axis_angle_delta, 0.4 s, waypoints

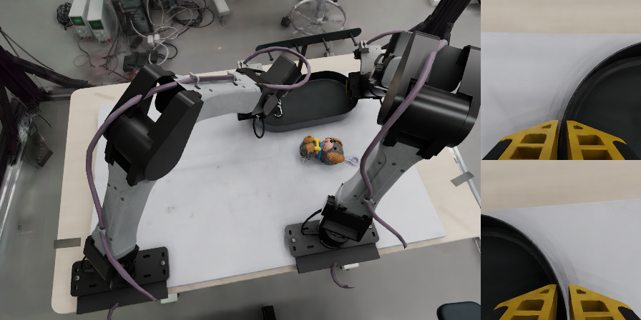R 372 -405 39, 62 -4 -78, -7 -100 -1, 6. L 364 -113 34, 61 2 -79, 3 -100 0, 4. Camera -124 -2 696, 44 -8 -89, -17 -99 0

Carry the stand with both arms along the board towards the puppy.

right position: -0.1 0.7 -0.9; rotation: 0.19 -0.03 0.98 3.6; gripper: 0.1
left position: 0.5 0.0 0.0; rotation: 0.58 -0.78 -0.24 1.9; gripper: 0.0
